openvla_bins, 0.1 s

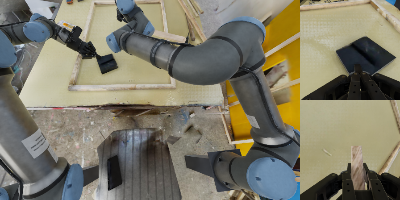R -67 -470 830, 12 -20 97, 45 -86 -23, 25. L -315 -265 779, 74 36 57, -11 90 -43, 0. Camera 648, 5 -38 -93

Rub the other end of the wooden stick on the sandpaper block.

128 129 129 123 136 89 0 128 128 128 128 128 128 0
